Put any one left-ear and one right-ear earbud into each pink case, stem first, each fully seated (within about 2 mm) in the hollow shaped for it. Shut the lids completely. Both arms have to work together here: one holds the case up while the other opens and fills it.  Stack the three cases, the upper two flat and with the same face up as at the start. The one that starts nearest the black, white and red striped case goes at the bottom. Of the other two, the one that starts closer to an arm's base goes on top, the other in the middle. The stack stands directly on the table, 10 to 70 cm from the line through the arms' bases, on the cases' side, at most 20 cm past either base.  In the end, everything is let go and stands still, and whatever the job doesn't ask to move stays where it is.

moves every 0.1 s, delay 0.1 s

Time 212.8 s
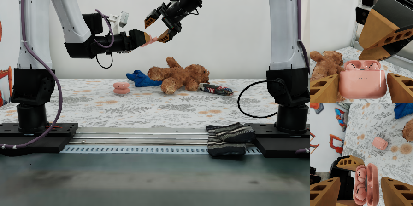C516 R496508497429559538568572516053 L492512494590494543540474412060

R483505492495501500500
R488495495496502500500
R493487497497501500500
R497484497497501500500
R499486496497501500500
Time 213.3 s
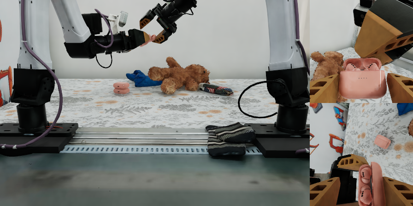C516 R494506497430560538568572514053 L492511494590493543540475412060

R501486495497500500500 L501503500
R503488495496500500500 L501504500
R507492493495500499500 L501503500
R506498492494500498500 L501503500
R506502492494500498500 L501502499
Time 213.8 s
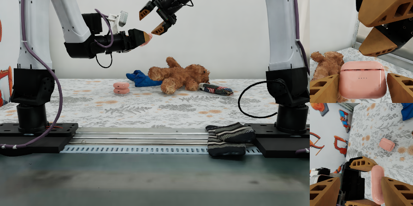C516 R493499497428558538567573515053 L492511494590494543540475412060

R505503494495500498500
R504504494496500499500
R504503494496500499500
R504503495496500499500
R503502495497501499500
